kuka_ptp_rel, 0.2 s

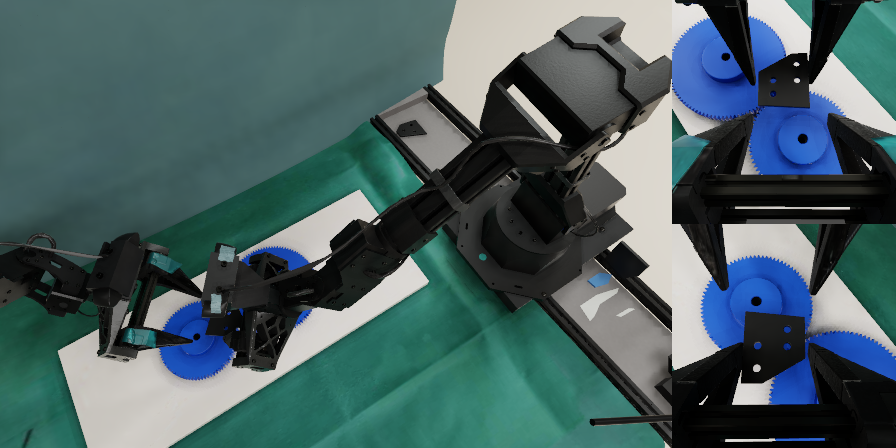R joints -5 15 28 104 -21 -83, 111 10 80, 40 59 -70, 83 -56 0, 48. L joints 40 16 25 115 -58 -63, 138 56 99, -47 -62 -63, -81 59 3, 56. Camera -116 -33 699, 40 -24 -88, -52 -86 0

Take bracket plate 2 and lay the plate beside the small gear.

R: GRIP(37.5)
L: PTP_REL {A1 -0.59, A2 1.33, A3 -0.89, A4 -0.71, A5 0.20, A6 0.34}
